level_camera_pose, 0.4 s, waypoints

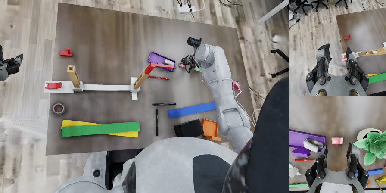R 472 825 440, 2 96 27, 100 0 -9, 64. L -300 605 275, 10 56 82, 99 0 -12, 47. Camera 875, 25 94 25, 97 -26 0
R618706360502596527600500491064 L425651319510556582599500488047

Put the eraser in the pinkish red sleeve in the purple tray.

R618714361502597526599500489064
